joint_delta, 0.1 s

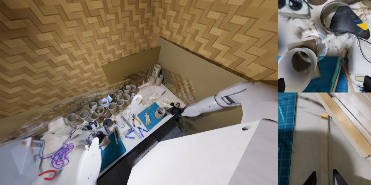R joints -15 -71 91 80 -93 27 3, 278 -498 14, 65 17 -74, 2 -98 -20, 19. L joints -9 33 -21 -116 78 54 -59, 442 213 229, 42 0 -91, 0 -100 0, 89. Torso joints -132. Base. Head -35 56. Camera 184 14 944, 46 -33 -82, -58 -81 0

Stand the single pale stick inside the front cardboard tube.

R501500500499500500500492 B500500500 E500501
